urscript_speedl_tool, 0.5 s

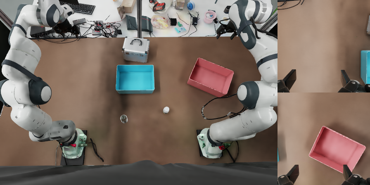R 551 843 720, -6 100 -2, 100 6 0, 88. L -472 867 762, -2 100 8, 100 3 -4, 88. Camera 1315, -1 93 37, 100 1 0

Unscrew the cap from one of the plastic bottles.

speedl(in_tool([-0.042, -0.082, 0.114, -0.02, 0.00, 0.17]), a=5) # right
rq_move(0) # right
speedl(in_tool([-0.039, 0.082, 0.041, -0.14, 0.12, 0.33]), a=5) # left
rq_move(0) # left
